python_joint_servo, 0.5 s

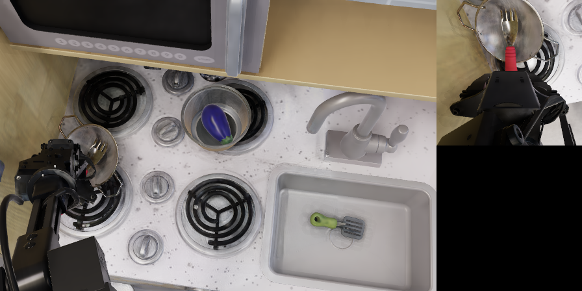R joints 27 16 31 19 31 35, 278 158 85, 13 22 -97, -40 -88 -25, 45. Camera 72 -85 821, 37 5 -93, 12 -99 0
arm.servo_j([0.463, 0.275, 0.547, 0.327, 0.546, 0.617])
arm.gripper.move(0.045)

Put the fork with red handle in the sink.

arm.servo_j([0.474, 0.341, 0.540, 0.354, 0.497, 0.603])
